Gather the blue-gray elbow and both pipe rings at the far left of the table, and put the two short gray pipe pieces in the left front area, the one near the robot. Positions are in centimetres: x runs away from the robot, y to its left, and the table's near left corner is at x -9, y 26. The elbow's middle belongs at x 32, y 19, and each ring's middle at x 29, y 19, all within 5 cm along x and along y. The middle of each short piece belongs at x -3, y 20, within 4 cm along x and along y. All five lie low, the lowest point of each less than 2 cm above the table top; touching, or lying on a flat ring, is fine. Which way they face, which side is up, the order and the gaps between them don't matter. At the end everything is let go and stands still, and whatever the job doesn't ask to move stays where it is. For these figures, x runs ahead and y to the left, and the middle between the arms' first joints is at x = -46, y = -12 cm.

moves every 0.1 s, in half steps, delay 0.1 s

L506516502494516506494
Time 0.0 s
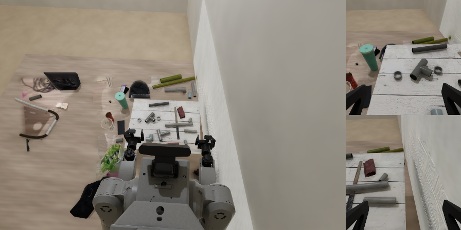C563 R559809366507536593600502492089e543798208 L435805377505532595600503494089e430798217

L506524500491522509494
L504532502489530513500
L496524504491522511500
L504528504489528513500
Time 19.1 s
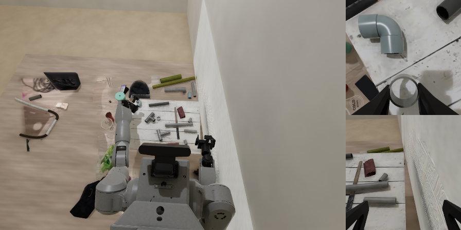C563 R559809366507536593600502492089e543798208 L421850445524590535583500444032e426790318

L508548499
L512526499
L504514500
L498502504500500502529
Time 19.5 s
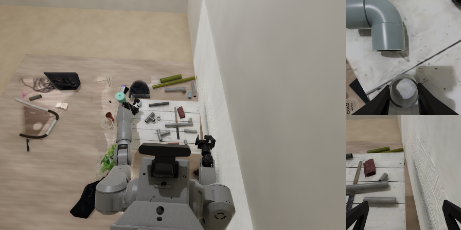C563 R559809366507536593600502492089e543798208 L422858443524591533583498444032e429789320

L498496506500500502529
L496496504500500502526
L496496502502500502507
L496498502
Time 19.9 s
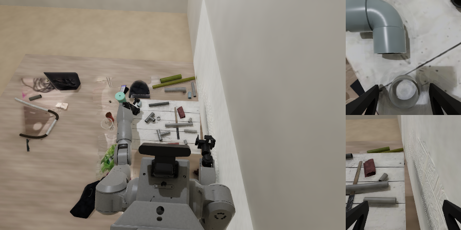C563 R559809366507536593600502492089e543798208 L422858444524591533583498444060e429789321

hold
hold
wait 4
L500478500
L500454500
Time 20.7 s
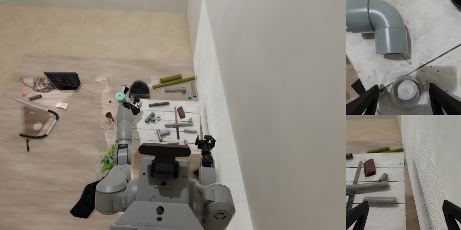C563 R559809366507536593600502492089e543798208 L422857444523591534583499444060e429789320

L514428495498506502500
L521420489496510504500
L556436472493520511500
L585460456489528515500
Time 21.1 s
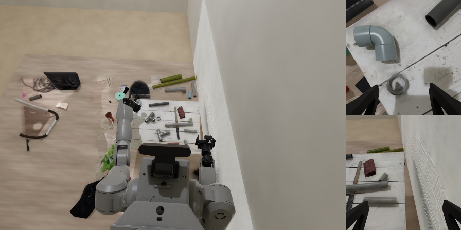C563 R559809366507536593600502492089e543798208 L428841443523593530579501438060e428790318

L609486447487532515500e521514481
L617500444487532515500e535514486
L619506446487532513500
L625508446485532513500
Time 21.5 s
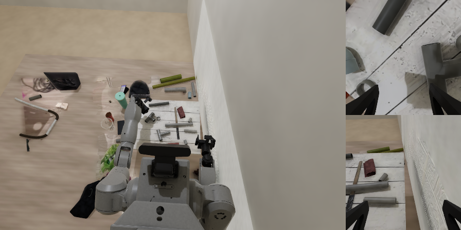C563 R559809366507536593600502492089e543798208 L450840432517597516561502421060e430792315

L601506457489526513500
L584506466491522511500e538502501
L555512482494518506500e542500503
L538520495496514504500
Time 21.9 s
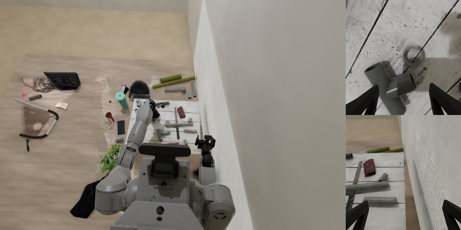C563 R559809366507536593600502492089e543798208 L468843423511599506547500412060e435793315

L522516497496506502500
L504506500
hold
L496496504
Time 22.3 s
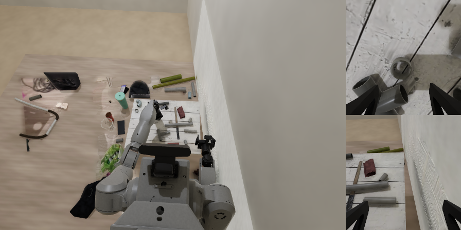C563 R559809366507536593600502492089e543798208 L471845422511599504544499410060e438793315

hold
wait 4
L504532502
L508562505
L510570499
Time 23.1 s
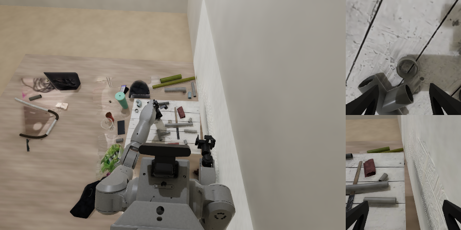C563 R559809366507536593600502492089e543798208 L468849425509599506546502411060e440792316

L522560493
L520536495
L514520497
L508508497500502498460e518502497
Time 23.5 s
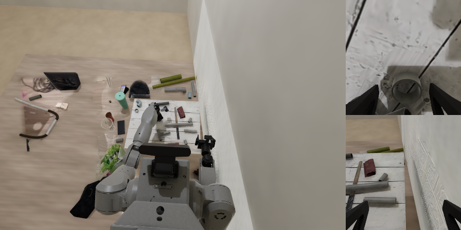C563 R559809366507536593600502492089e543798208 L471858424509599504545499411060e443792316

L506502500500502498460e516502497
L510502495500500498460
L512504493500502498469
L510504493498502498469
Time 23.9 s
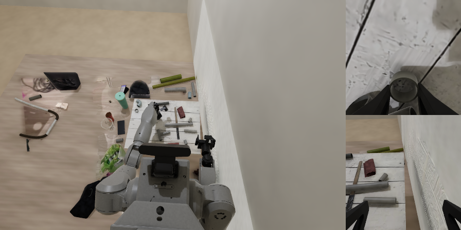C563 R559809366507536593600502492089e543798208 L470857425510599505545501411032e445792316

L508504493498502498469
L506504498
L506502498
L502502498
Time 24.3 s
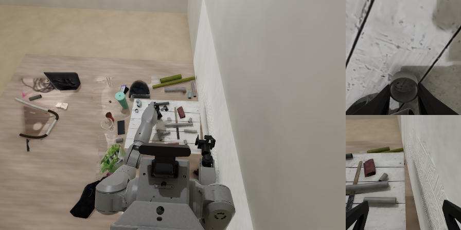C563 R559809366507536593600502492089e543798208 L471857425510599505544500410032e445792316

hold
hold
L500486500
L500472500
L498450502
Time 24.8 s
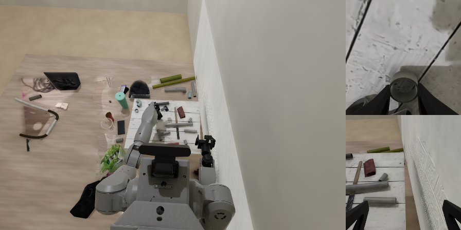C563 R559809366507536593600502492089e543798208 L473856424512599504544498410032e444792316

L490434507
L459426519
L434424532
L397444551e458478535
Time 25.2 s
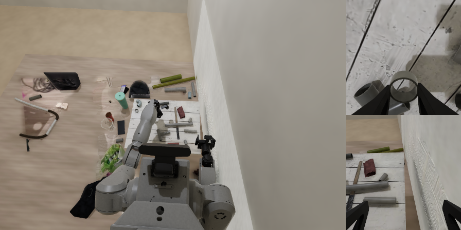C563 R559809366507536593600502492089e543798208 L470844424512599502543497410032e440791318

L374460566504498504490e457468545
L376482566
L382502558
L405524546
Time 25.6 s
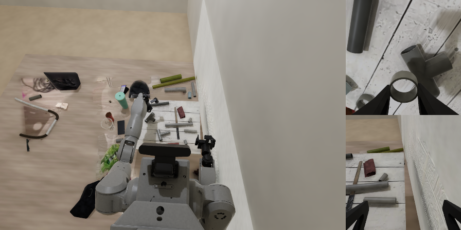C563 R559809366507536593600502492089e543798208 L446840436511599504544499410032e433785325

L424536537
L455544523
L481548513
L496544506
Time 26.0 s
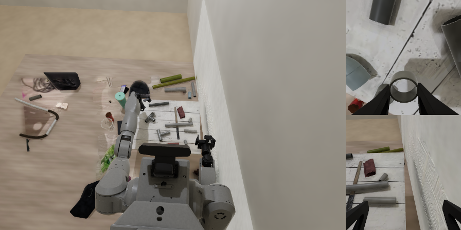C563 R559809366507536593600502492089e543798208 L435849441510599504544500410032e431781331

L504540502
L506530502
L504520506
L500510506
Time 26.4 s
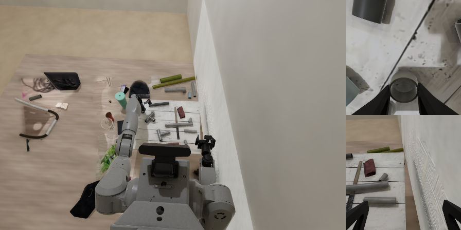C563 R559809366507536593600502492089e543798208 L435857441510599503544499410032e433779333

L500506506
L500504504500498500524
L500502502500500500524
L500500502500500500522
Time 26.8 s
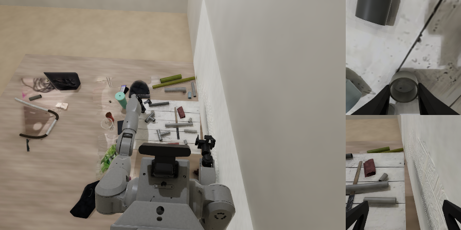C563 R559809366507536593600502492089e543798208 L435858442510599504544499410051e433778334

hold
hold
hold
hold
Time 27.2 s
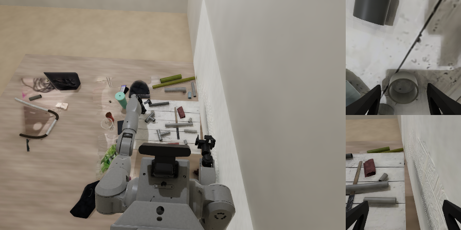C563 R559809366507536593600502492089e543798208 L435858441510599504544499410055e433779333

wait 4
L500476500
L500450500
L514426499504514502500
L522420495506528506500
L549436487507544508500
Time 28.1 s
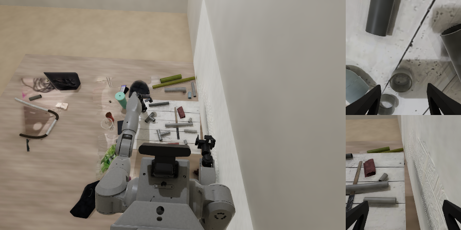C563 R559809366507536593600502492089e543798208 L440844442511599505536501407055e432781331

L573466477507554510500
L586490472507558510500
L596500468505558510500
L598502469507558508500e503510488
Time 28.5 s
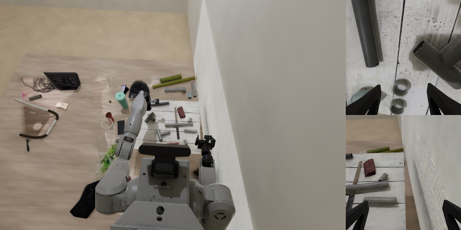C563 R559809366507536593600502492089e543798208 L456839438506600507496507400055e432784328

L596502474507558508500e499506492
L593500476507558508500
L583496482509556509500
L589496482509556507500
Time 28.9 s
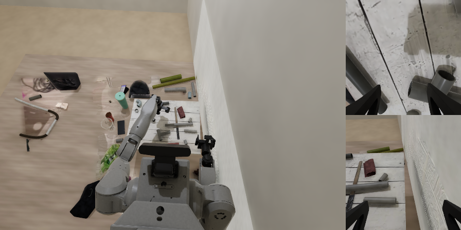C563 R559809366507536593600502492089e543798208 L476841431504600508455508411055e435785326

L597494482509558507500
L603492481509558507500
L601492483509558507500
L597490484509558507500e519484519
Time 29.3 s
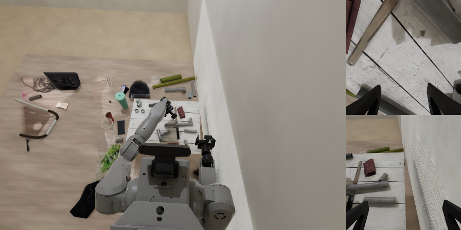C563 R559809366507536593600502492089e543798208 L496841426503599511422509438055e439785327

L597490486509558507500e521482521
L593490486509556507500
L595490486508556505500
L597492484509558507500
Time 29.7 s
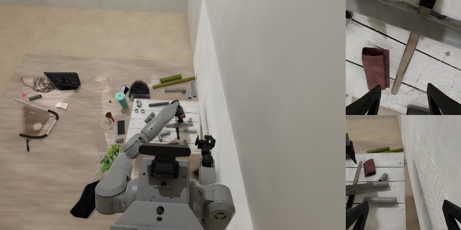C563 R559809366507536593600502492089e543798208 L515841422504599515403508475055e444782330

L599496481509558507500
L597498484509556507500
L593498488507552508500e535454542
L564508498507542508500e521450545
